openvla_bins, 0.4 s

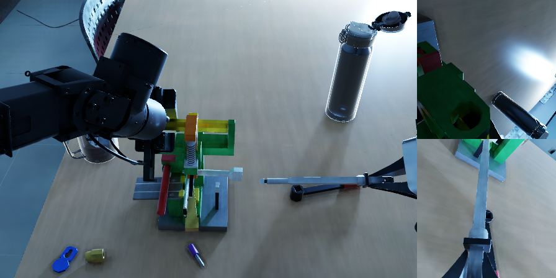R 261 64 676, -84 17 51, 0 -95 32, 10. L -58 -22 684, 28 7 96, 2 -100 7, 19. Camera 600, 0 -76 -65

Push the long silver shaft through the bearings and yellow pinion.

128 110 121 183 127 127 0 128 129 125 128 128 128 0
